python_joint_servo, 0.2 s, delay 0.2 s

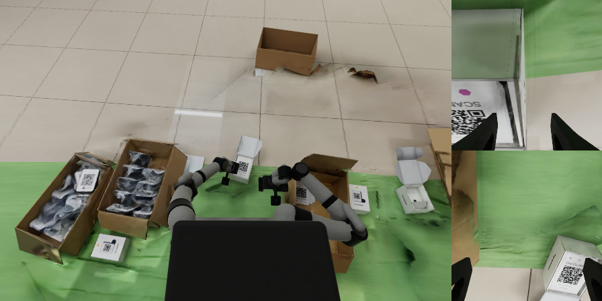R joints -4 74 -6 -142 -22 -50 -92, 306 -181 291, 0 1 -100, 0 100 1, 89. L joints -41 6 -64 -53 -107 -33 -24, 519 15 89, 40 -12 -91, 28 96 0, 42. Camera -112 16 1408, 49 2 -87, 2 -100 -1
right.servo_j([-0.064, 1.293, -0.097, -2.476, -0.392, -0.880, -1.605])
right.gripper.move(0.089)
left.servo_j([-0.707, 0.112, -1.122, -0.919, -1.862, -0.568, -0.427])
left.gripper.move(0.042)

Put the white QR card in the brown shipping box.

left.servo_j([-0.691, 0.088, -1.109, -0.881, -1.882, -0.550, -0.416])
left.gripper.move(0.043)
